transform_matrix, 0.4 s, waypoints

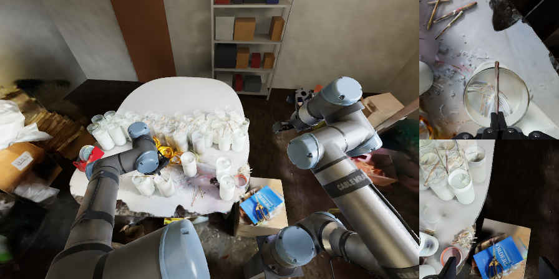R 376 -329 419, 45 1 -89, 2 -100 0, 88. L 366 266 184, 0 0 -100, -68 73 0, 4. Camera -109 21 925, 68 -3 -73, -7 -100 -2
right matrix: 0.892 0.022 0.451 0.376 0.022 -1.000 0.006 -0.329 0.451 0.004 -0.892 0.419; gripper: 0.088
left matrix: -0.734 -0.679 0.004 0.366 -0.679 0.734 0.001 0.266 -0.004 -0.002 -1.000 0.184; gripper: 0.004

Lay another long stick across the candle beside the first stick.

left matrix: -0.735 -0.678 0.003 0.365 -0.678 0.735 0.001 0.266 -0.003 -0.002 -1.000 0.177; gripper: 0.000
